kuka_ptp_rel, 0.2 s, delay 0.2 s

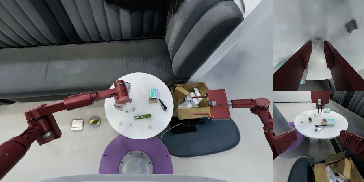R joints 117 -46 -97 -74 107 86 -102, 405 -353 127, 7 88 -47, 100 -8 1, 92. L joints 26 86 -10 -79 -41 85 36, 457 83 19, 0 1 -100, -95 31 1, 23. Base. Head 0 69. Camera 225 0 824, 36 0 -93, 1 -100 0

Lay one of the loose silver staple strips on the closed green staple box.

L: PTP_REL {A1 0.19, A2 0.10, A3 0.01, A4 0.26, A5 0.43, A6 -0.33, A7 -0.08}
L: GRIP(6.4)
